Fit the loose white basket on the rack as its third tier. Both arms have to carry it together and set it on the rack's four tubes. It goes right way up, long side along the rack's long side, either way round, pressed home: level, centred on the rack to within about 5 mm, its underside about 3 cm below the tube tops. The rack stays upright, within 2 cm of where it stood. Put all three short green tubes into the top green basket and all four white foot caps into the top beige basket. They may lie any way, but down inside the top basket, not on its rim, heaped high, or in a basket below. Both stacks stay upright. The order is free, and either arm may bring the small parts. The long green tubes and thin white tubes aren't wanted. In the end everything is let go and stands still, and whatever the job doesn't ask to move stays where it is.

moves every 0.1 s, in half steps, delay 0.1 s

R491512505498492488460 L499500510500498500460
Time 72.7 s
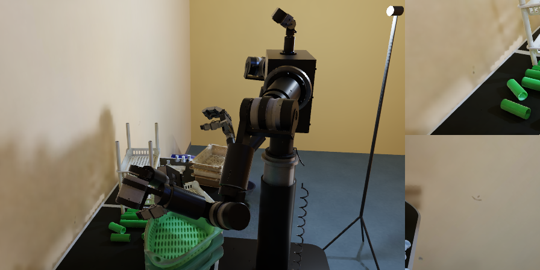C520 R502662743408537513486499401114e588658729 L450662521408538510511500599114e511645481

R483522511493484479460 L497498521500496500460
R479528505494474471481 L496498541502492500467e510504497
R478532499495470462475 L495498559502488500460e514506500
R480532487500464462505 L493496566502486500505
R483530478504462461500 L493498566502486500500
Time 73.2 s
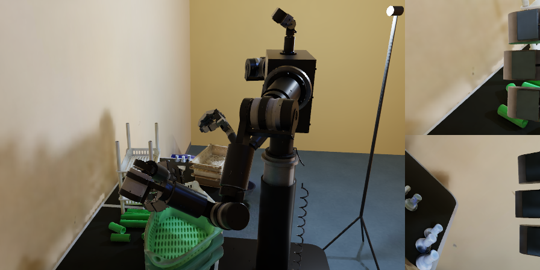C520 R497669742420560493507497400051e596655741 L450662531409541503503500600036e512646483

R485526470509462462500 L496498567502486500500
R489522463511460464500 L498500569502486498500
R490518461517458467500 L502502570502486498500
R490514461522458471500 L504504568502486500500
R489510455524458472500 L510508567502486500500
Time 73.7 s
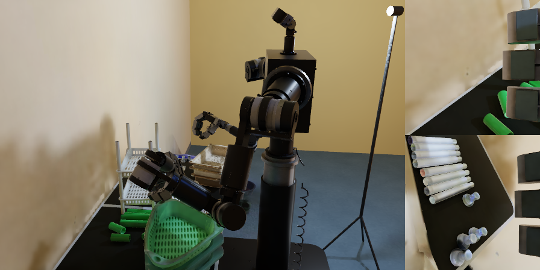C520 R494677731456587478548502412051e601643765 L451664551411544490489500599036e515651496

R489504451527458476500 L514510567500484498500
R488500447529458480500 L517512564500486498500
R488498445532458481500 L521514564502486498500
R486496443532458485500 L525516561502486498500
R484492444533458489500 L525516559502486498500
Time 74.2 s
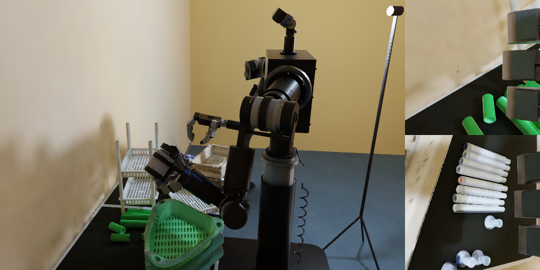C520 R492679717482598494580511441051e595633781 L457668569414546479476500597036e523655508

R482492444535458493500 L526520555502486498500
R478490445538458495500 L528522553502486500500
R476488447538460498500 L527524545500486498500
R474488449536460501500 L526526541500488498500
R469490456539460502500 L524528537502490500500
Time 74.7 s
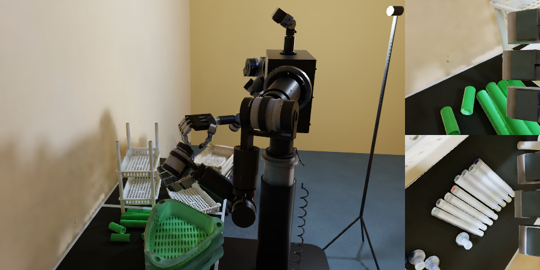C520 R487679703484596524596520482051e585630785 L465675582419549469465501594036e536658518

R466490459539460504500 L525530533502490498500
R466494461539460504500 L526532527500490498500
R461494467539460504500 L526532523500490498500
R461496469537460505500 L524532523500490498500
R463500467535458505500 L524532523500490500500
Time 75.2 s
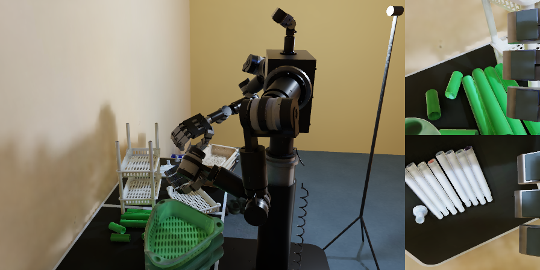C520 R479679696469582548595521524051e572632783 L472683590422551463458502591036e548658523

R462500461534456509500e415500482 L526534523502490500500
R463500457532456511500e419506473 L526534523502490498500
R470506446530456510500 L524534523500490498500
R473510437527454508500 L524534523500490500500
R475516429523448505500 L521534521500492500500e531492506
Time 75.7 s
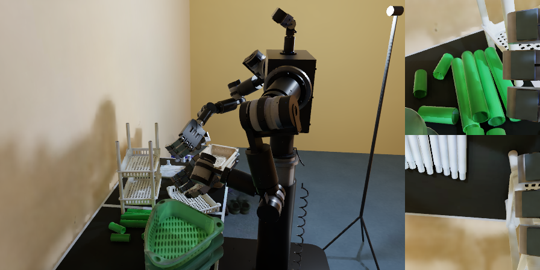C520 R470684685440559553571511569051e550635773 L480693597427552456449502586036e561656527

R481520422520446501500 L519536521500494498500e523494505
R488524419518446499500e429520413 L515536518
R490522415516444498500e431518401 L512534514500496500500
R492520420514448496500 L508534513
R494518432514448498500 L506534513
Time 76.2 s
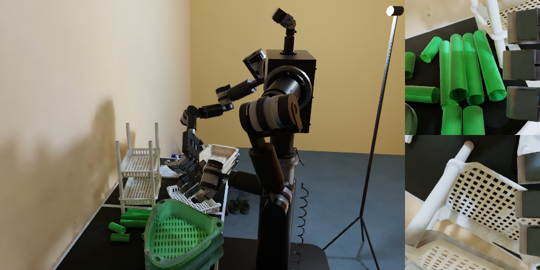C520 R466693667420553528529494596051e532638754 L485703602429553454447503585036e567654528

R493508451512458500500 L501526506
R492502461508466501500e463492427 L496520499
R492496475502482500500e485502452 L493508497
R500492486 L495500497
R499492492 L496498499
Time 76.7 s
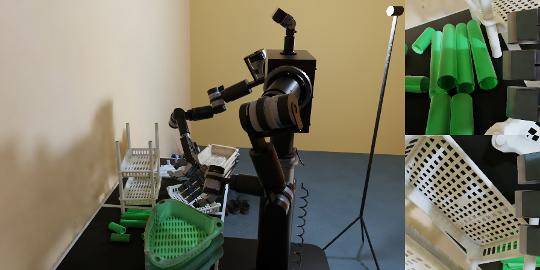C520 R465696660416552511505486599051e522636740 L487708604430554454447503585036e568654528

R497492490 L494500499
R497490490 L493500497
R497490490 L495498497
R499494494
hold
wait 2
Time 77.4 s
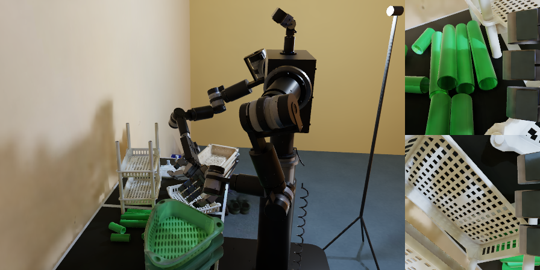C520 R465695659416553511505487599051e522636740 L486708604429553454447503585036e568654527

hold
L505514503
L511526504
L513534504
Re512514482 L513540504
Re513516480 L506540501
L504536501
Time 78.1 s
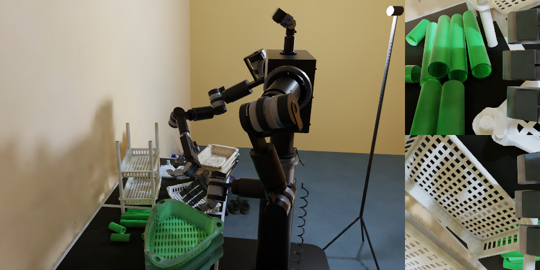C520 R465694658415552510504488599051e523637738 L488717604429553453446503584036e569654526

L504526497
L507520491
L514512486500496500500
L522506483500492500500
L532504481500490500500
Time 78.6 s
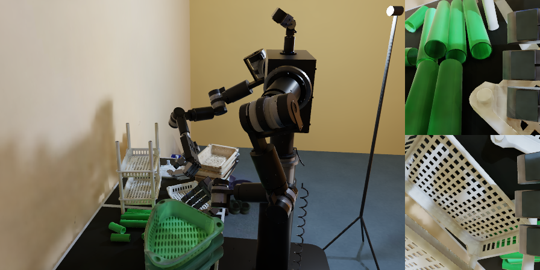C520 R465694659415552510505488599051e524638737 L491722602431553451444503583036e572653524

R500502498 L536500481500488500500
R501506492e506508485 L542502482500486498500
R504510487e507510481 L544502481500484498500
R509518476500498500500 L542500486500484500500
R508524469 L543502488500484500500
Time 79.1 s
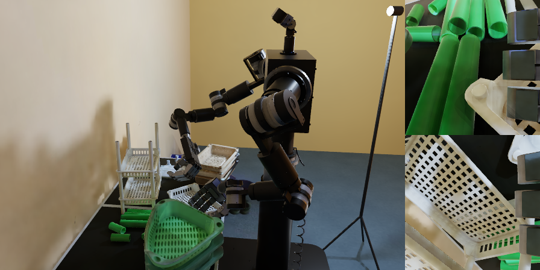C520 R466697656415552510504488599051e525639734 L502722597438553443433503575036e584649522

R509526464498498500500 L537502489500486500500
R511528462 L531500489500490500500e522488487
R511524468498498500500 L520500495500494500500e510496486
R508520475 L512500498500496500500
R504510487 L506500497
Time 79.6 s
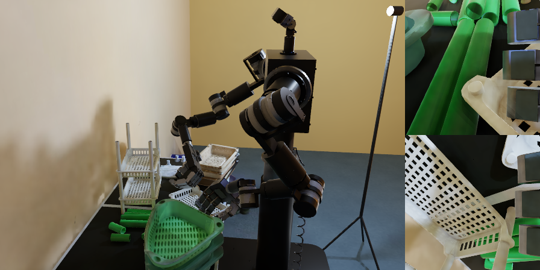C520 R468703648415552508502489599051e526641729 L508722595443553437427502569036e591645521

R501502496
hold
hold
R502510498503494504492 L507500509
R501518496503490508492 L513500518500502500500
R501526496503490508500 L515500522
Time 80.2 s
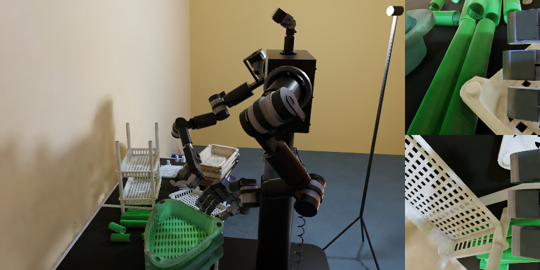C520 R468705647413550505499488599043e526641727 L510722597443553438427502568036e592644522

R501532496503488508500 L515500522500502500500
R501536496503492506500 L513500518
R502538498503496504500 L510500515e493504495
R500536498 L507500509e491506491
R500534500 L503500508
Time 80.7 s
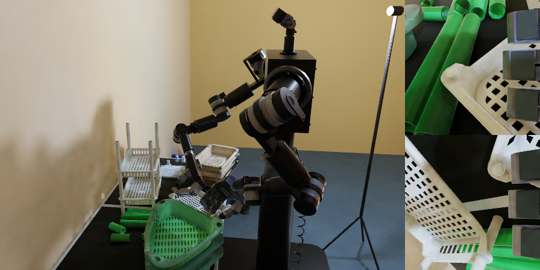C520 R468715646411545500493486599042e527642724 L514722601443554438428503569036e592644523

R502528498 L503502506
R502522498 L503502504
R502516498500500500483 L499504504500502500483
R504514497500500500483 L497508505500502500483
R503510495500500500487 L499508504500500500485
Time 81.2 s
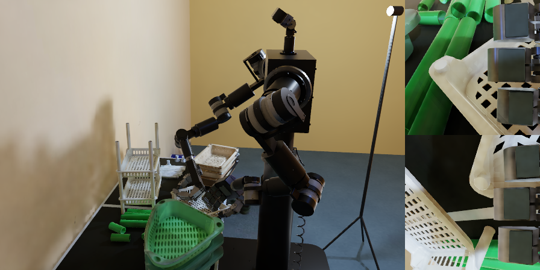C520 R469720645411545500493486599024e528643721 L513722603442553438428502570018e591644523

R502510498500500498484 L498506502500500500482
R502506498 L498504502e487508492
Le489508492
R500492500 L498492500
R500482500 L500484500
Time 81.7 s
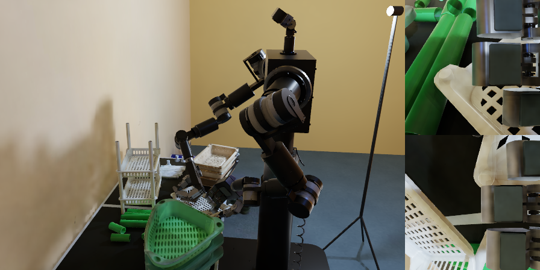C520 R468721646411545500493485599007e527643721 L514723604442554439429503570000e590645522

R500470500 L500472500
R500462500 L498462498
R498464502 L500462498
R500466500 L502464500
R500480500 L500480500e501498496
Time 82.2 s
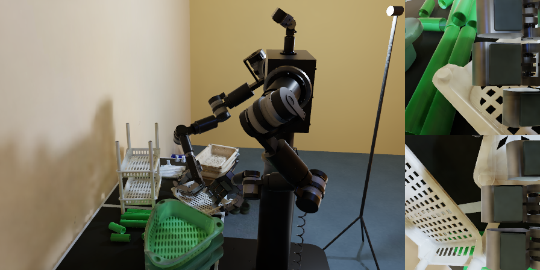C520 R469712645411546500493486599007e527642724 L515714604442554439429503570000e594642525

R498496500 L500498500e492508489
hold
hold
hold
R496470515500510502500 L480468501500508500500
R490438530500520502500 L462438502500518500500
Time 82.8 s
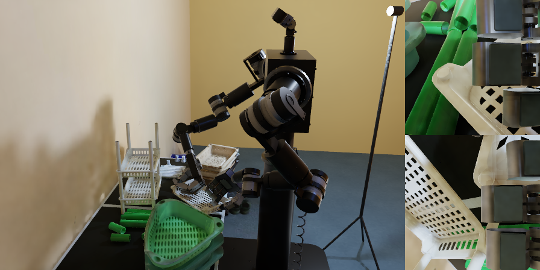C520 R469709647411546503496485599007e526641727 L514712603441554440431504572000e591643525

R484414543500526502500 L446412502498528502500
R483396547498530502500 L434394502498532502500e416548506
R483384551498532502500 L426386507500534502500e381556515
R485380551499534504500 L418380508499536504500
R485378547501530504500 L425376513499532504500
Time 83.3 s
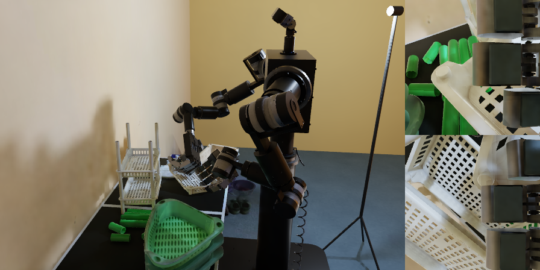C520 R465681658416545529525486596007e525638739 L496684604425553460455504589000e570650531

R484378545501526504500 L434376520500528502500
R484376543499522504500 L441374525500524502500e344486569
R486376542500518502500 L447372528500520502500e348466567
R488376542500516502500 L448372530501518504500
R488374540501516504500 L450372532500516502500
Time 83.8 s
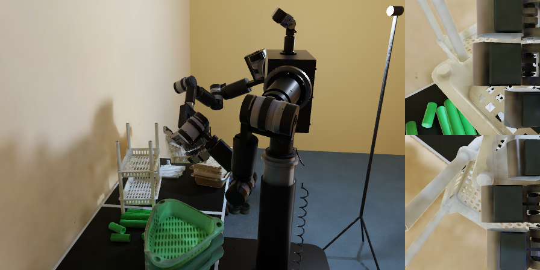C520 R462648670423544546545486588007e517628743 L480651610417551476474503597000e532646548

R477390536500516502500e461456471 L445386528500516502500
R466404531498512502500e464462461 L437400525500514502500e392422534
R453434521498510500500 L426430519500510502500e404434510
R438458515500508500500 L417454514500510502500
R437480509 L424478507
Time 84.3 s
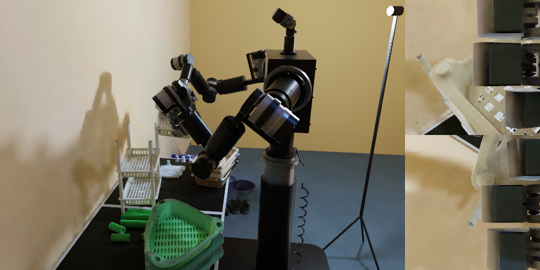C520 R451626677428544554555487583007e508618738 L462629617415551486486504599000e507629559

R440494505500504500500 L432492504
R470500500 L464498501
R494502499 L492500499
hold
hold
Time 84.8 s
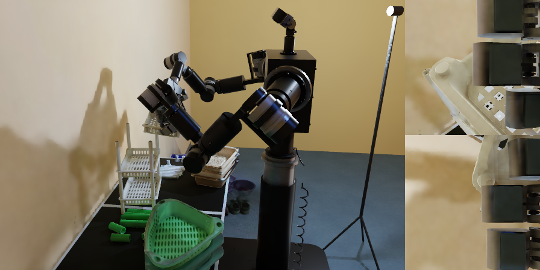C520 R443625678429544556557487581007e506615732 L453628617415551487487504599000e499623558

R484498498501500504500 L482500499
R465496499 L465498499
R447494498501500506500e494496458 L447496500
R435492497499500508500 L433496498
R433494498499500508500 L429496496
R431492498501500508500 L431496498
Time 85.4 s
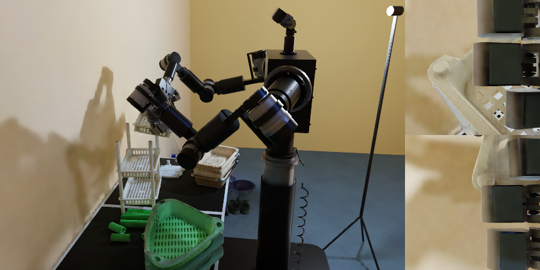C520 R431624678426539555556490582007e505614725 L441627617415551487487504599000e494619556

R445494496501500506500 L443496498502500500500
R459496496501500504500 L455496498
R480498499 L476498500
R498500498 L494500499
hold
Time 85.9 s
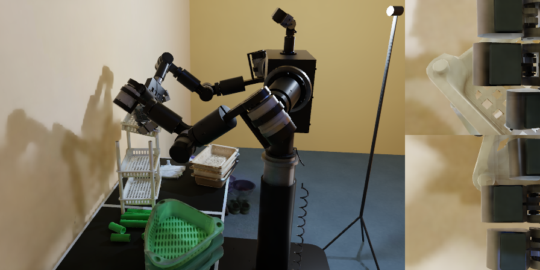C520 R419622678424535555557492582007e504610713 L430627617415551488487503599000e487612554

hold
R490502499498500502500 L490502499
R477504497 L480504499
R469508498 L469508498
R465512499500500502500 L463510497
R478514499 L478514499500498498500
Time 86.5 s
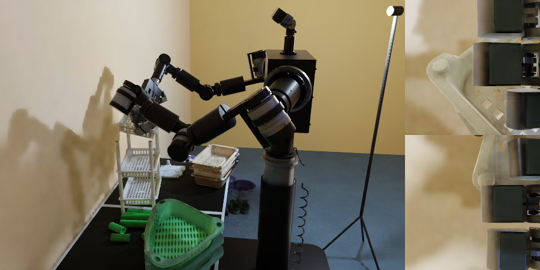C520 R414624678423534555556494582007e504608710 L424628617415551488487503599000e485610553

R493518497 L492514499
R500518500499500496500 L500516500499500496500
R502518502499500494500 L504516499
R504516499499500494500 L504514499499500496500
R504516499501500494500 L504516501499500494500
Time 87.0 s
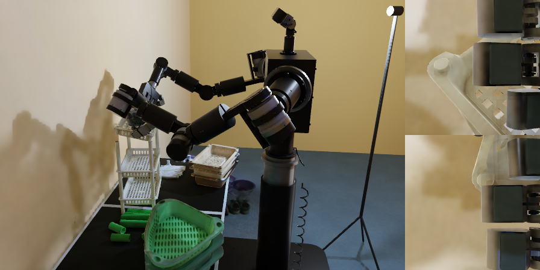C520 R413628677424536555556493582007e504607708 L423631616416553486486504599000e484609552

R502518500 L502516502501500494500
R500518500499500496500 L502516500501500494500
R498520500 L500516500501500492500
R496518501499500496500 L498516500501500490500
R496520501 L496518499501500490500
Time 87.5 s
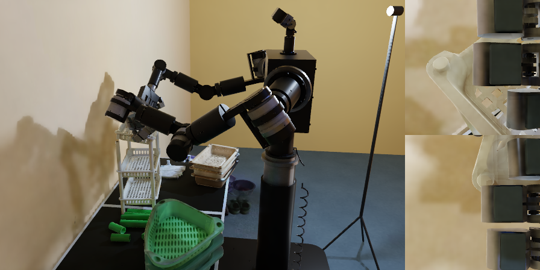C520 R413634677426539555556490583007e504607708 L424637616421560486487505599000e484609552

R498524500500500498500 L496518501501500490500
R496524501499500496500 L496520501499500492500
R496524501e499494492 L496520499499500494500
R496522501501500496500e501496492 L496518499501500494500
R496520499 L498518500501500494500
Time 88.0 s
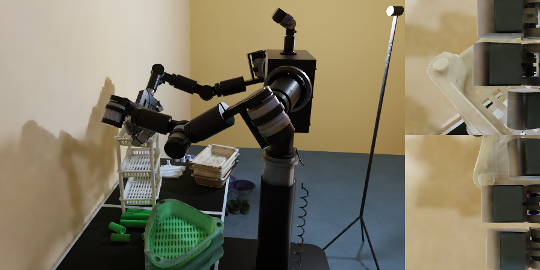C520 R412640677427542554555489583007e504607708 L423642616426566487487506599000e482606551

R498516500 L498516500
R498512500 L498510500500500498500
R500506500 L498504500
R500502500
hold
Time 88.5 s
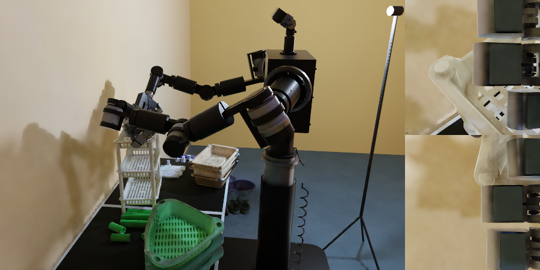C520 R411641677427541555555489582007e504607708 L422644617427567487487506599000e481604550

hold
R500500500500500498529 L500500500500500500528
R500498500500500498529 L500498500500500500528
R500494500500500500508 L502494498500500500510
R500490502 L502492498
R502478502500500502510 L500484498500500500510
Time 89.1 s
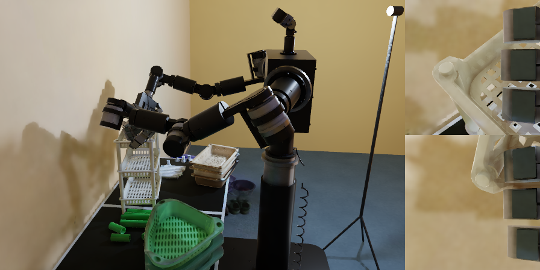C520 R411641678428542555556488582035e504606708 L422643616427567487487505599028e480604550

R504468499501500504509 L500476498500500500509
R507452505499500510500 L502462498
R509438507500500514500 L499448496
R516438526500504514500 L502438484
R523440547498508512500 L504432471
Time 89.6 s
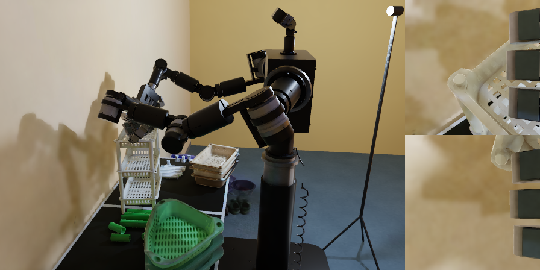C520 R413629679425536556557493582043e505608706 L422634615427567487487506599037e480601550

R533458576497516508500 L507438454502496500500
R541478599499524504500 L509448440502490498500
R548496608496534501500 L507466426504478497540
R553506614494542501500 L506484414508468497540
R553522614496546501500 L501514411509460495536
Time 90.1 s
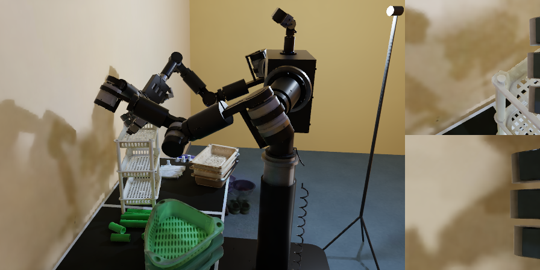C520 R425621706441534573577499563043e511620712 L424619597432569478471503596078e481607547

R551534612496550501500 L497536409509450493525
R548546606494556501500e548566541 L496564420509450493507
R547558602492558501500e556568540 L496584432509452495500
R539576585494558501500 L499604450509454493500
R532590566494560499500 L499614466509456493500
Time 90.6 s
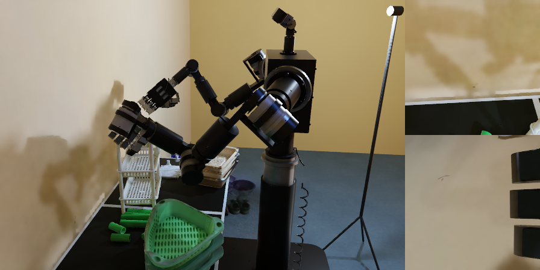C520 R438635733485539591599502515043e524636718 L422637577451576458432497573103e493629543

R521606545494560501500 L501618482509460493500
R513622531494560501500e573550477 L503624492507464495500
R509626523496558501500e561534475 L503626493507464495500
R507626519496558501500 L505624495507464493500
R507626517496560501500 L505624495507464493500
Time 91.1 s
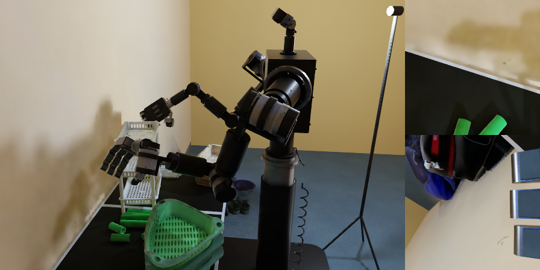C520 R443667741536546581591502458043e539647711 L422668574471582450411496544103e517645546

R507626517496558499500 L503624493509462493500
R505620518496556501500 L503620495509464493500
R507618517498554498500 L504614497507466493500
R504594516500542498500e455472496 L504592497507472495500
R502572516500534498500e454474515 L502574498506476497500e525510488
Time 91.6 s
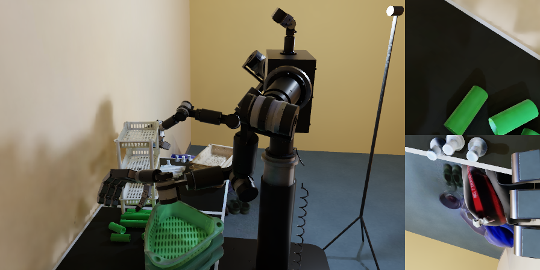C520 R446701744572550549557497418043e537643701 L422699573492586450401499514103e532648551

R500534512502518500500 L502538502504488497500e514510484
R497502508 L502508498
hold
hold
hold
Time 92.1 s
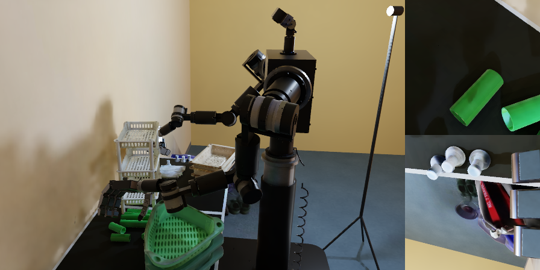C520 R445705746576549543550498414043e534642704 L423705572496587450400501509103e534649549

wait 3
R515508518 L492508485
R530514536 L484514470
R544520550 L480520462500498500500
R549524558 L477526455
R544532552 L480532462
R539536545 L484534470500498500500
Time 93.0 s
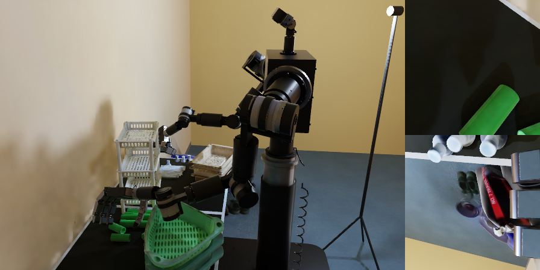C520 R455710759576549543551498414043e541647707 L418711563496587450400500508103e530651544

R526538528 L491534481
R512538514 L495532493
R505534507 L498528498
R500528502 L500522500
R500514502 L500510500
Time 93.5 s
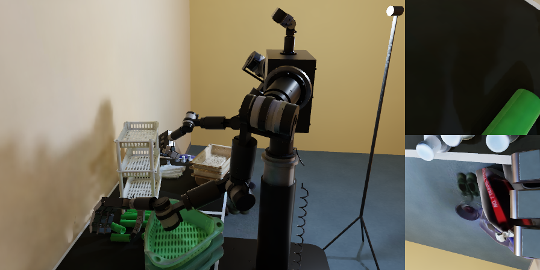C520 R459719763576549543551498414043e545650711 L417719561497587450400500507103e527652541

R502504502
hold
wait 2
R501510504500500500489 L501504496500500500488
R501522510500500500489 L503508492500500500488
R503514508500500500485 L501506496500500500490
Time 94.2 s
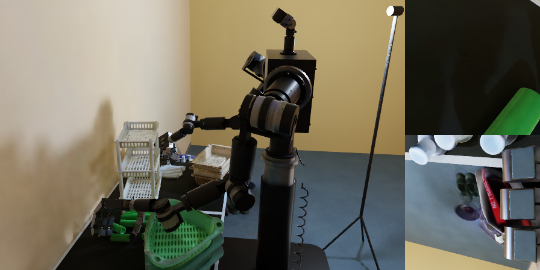C520 R459722764575550543551498414033e545650712 L416719560496587451400500507091e527652540

R503502504500500500483 L500506500500500500488
L500504500500500500479
R500500500 L502502500500500500478
R500482498 L500498500
R500464500
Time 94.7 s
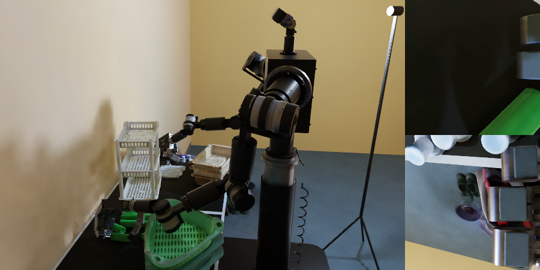C520 R460721765575549544551499414015e545650713 L417720560496587451400500507058e527652540

R500454498 L500482500
R500450498 L502464498
R500472498 L500452498
R500494498 L500450500
L500472500
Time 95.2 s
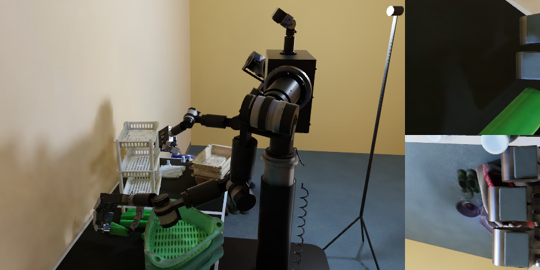C520 R459712765575550543550499414015e546650711 L416712560496587451400500507058e528652541

L500494500
hold
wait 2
R522480487500502500500 L511470506500508500500
R545462473502506500500 L520442515500516502500
R565446460502510500500 L529416522501524504500
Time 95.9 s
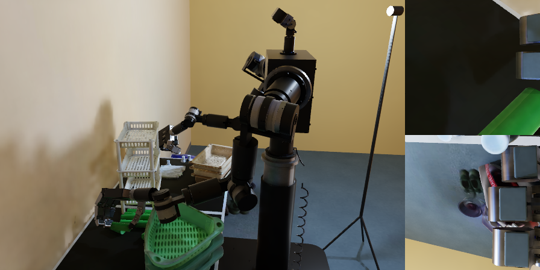C520 R464708762576550542549499413015e551651707 L419704561494587451401500512057e529652540

R576432453502510500500 L534400527502530502500
R586432449502510500500 L544400522501536504500
R591434444502512500500 L550402513501538504500
R597444441502514502500 L568420496503542504500
R601452441502514502500 L580436480503546506500
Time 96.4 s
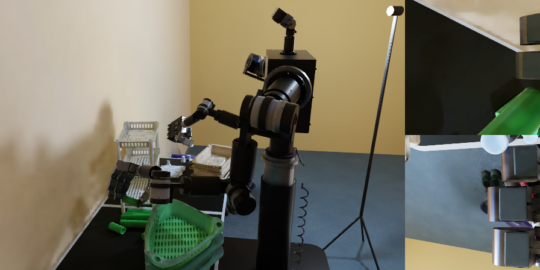C520 R486689748580550534539502408015e567651694 L432677566475588459411496545057e527654531

R604466438502514500500 L596460464503552504500
R608478434502514500500e584496480 L603480447503556504500
R610496437504514499500e589500499 L595498430503558506500
R609512442506514499500 L585512421503558506500
R601530445504514499500 L572526415503554504500
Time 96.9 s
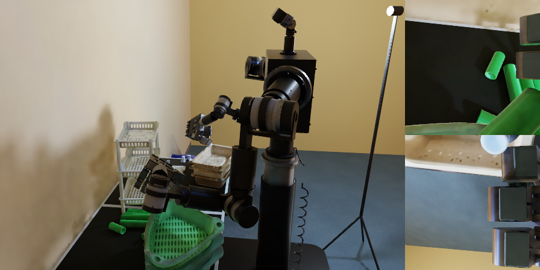C520 R515686731583550524525505403015e587649687 L457674551455587480446491583057e524656509

R593542448504514499500e569496514 L562538414505550503500
R573544459504510497500e545508534 L546542431502538502500
R555544474504506497500 L533542447500528500500
R531538487 L520538471500516500500
R511530494e499516533 L508532487500506498500
